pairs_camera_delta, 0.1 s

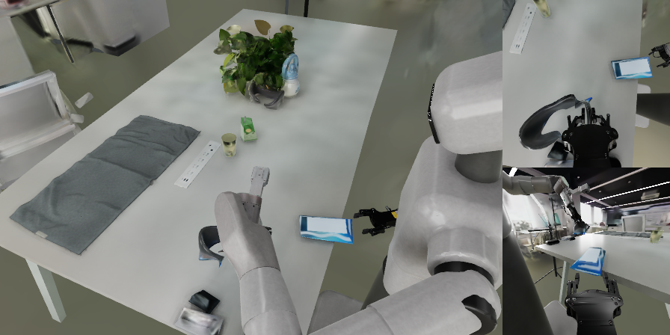R 373 186 1143, -98 14 -16, -21 -66 72, 60. L 12 185 965, 10 33 94, 98 13 -14, 16. Camera 926, 0 -74 -68

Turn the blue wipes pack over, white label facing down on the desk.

R: position x=+0 y=+0 z=+0 rotation rx=+10.5 ry=-1.8 rz=+1.6 grip=+1 | L: position x=+0 y=+0 z=+0 rotation rx=-0.1 ry=-0.1 rz=+0.1 grip=-16
